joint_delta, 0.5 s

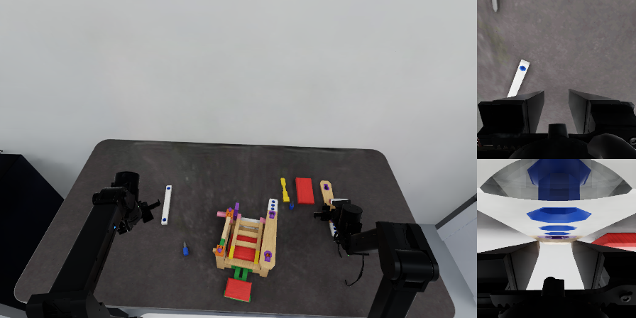R joints -2 113 42 42 -1 0, 474 -321 17, 87 -1 -50, 1 100 0, 38. L joints 7 83 71 -62 -7 -26, 304 365 145, 24 16 -96, -55 83 1, 28. Camera -55 41 886, 66 1 -75, 4 -100 2

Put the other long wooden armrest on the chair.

R501336461367400429462 L483486494495500513501
